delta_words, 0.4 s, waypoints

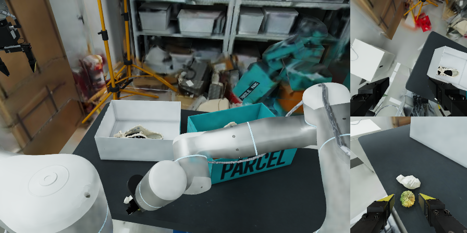R -136 798 465, -33 88 34, 72 0 69, 50. L -579 405 775, 3 100 1, 96 -3 28, 84. Camera 830, 0 63 78, 100 0 0

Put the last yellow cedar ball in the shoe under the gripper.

R left 1 down 9 away 4 tipaway 0 close 7 L right 0
